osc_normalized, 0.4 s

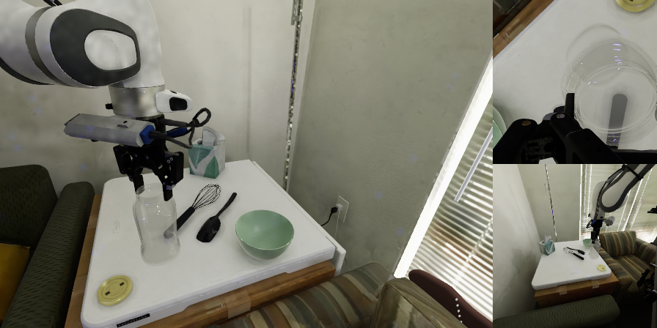R 572 36 201, -2 -3 -100, -25 97 -2, 66. Camera 319 -346 484, 76 48 -44, 55 -83 4

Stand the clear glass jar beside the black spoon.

[0.133, -0.221, -0.042, 0.001, -0.009, -0.003, 0.42]
